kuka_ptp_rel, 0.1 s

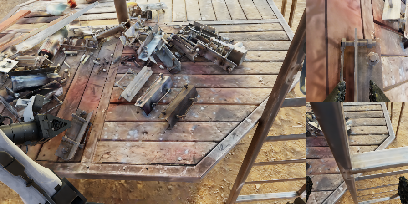R joints -18 51 64 -49 -16 -10, 272 -270 305, 83 2 -56, 1 -100 -2, 94. L joints 58 103 46 -45 55 51, 236 347 40, 63 -54 -56, -5 -75 66, 28. Camera -94 5 561, 64 13 -76, 12 -99 -7

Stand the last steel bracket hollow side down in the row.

L: PTP_REL {A1 -0.02, A2 0.10, A3 0.13, A4 -0.10, A5 -0.01, A6 0.00}
L: GRIP(28.8)
